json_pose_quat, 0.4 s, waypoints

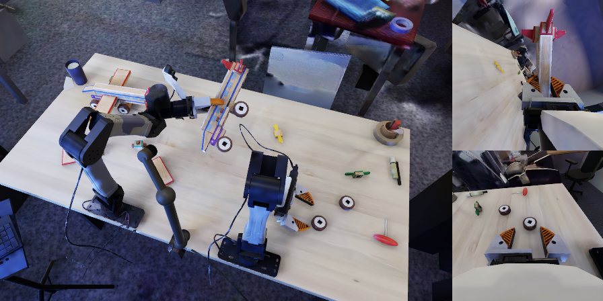R 198 -397 31, 0 -93 -38, -100 2 -5, 77. L 386 -11 257, 44 -90 2, -40 -18 90, 31. Camera -246 -248 1037, 51 17 -85, 32 -95 0
{"right": {"position": [0.198, -0.397, 0.031], "rotation": [0.382, 0.571, -0.604, 0.405], "gripper": 0.077}, "left": {"position": [0.386, -0.011, 0.257], "rotation": [0.642, 0.701, 0.000, 0.310], "gripper": 0.031}}

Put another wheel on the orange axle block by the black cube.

{"right": {"position": [0.190, -0.399, 0.031], "rotation": [0.402, 0.579, -0.586, 0.400], "gripper": 0.078}, "left": {"gripper": 0.000}}
